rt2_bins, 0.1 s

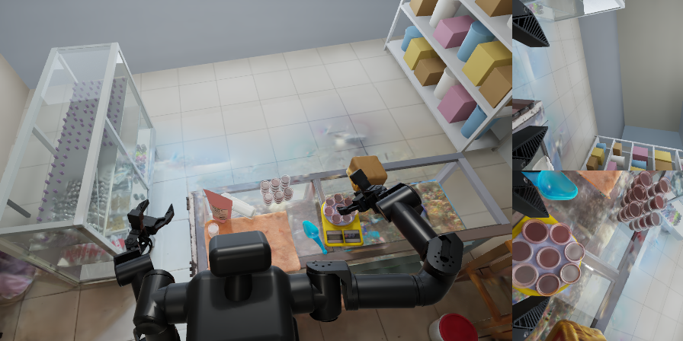R 422 -449 124, 40 29 -87, 58 -82 -1, 103. L 480 337 138, 93 -26 -27, -27 -96 0, 103. Camera -176 -46 1328, 55 -2 -84, -6 -100 -1

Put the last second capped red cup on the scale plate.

0 125 126 135 128 128 128 0 128 128 128 128 128 128 0
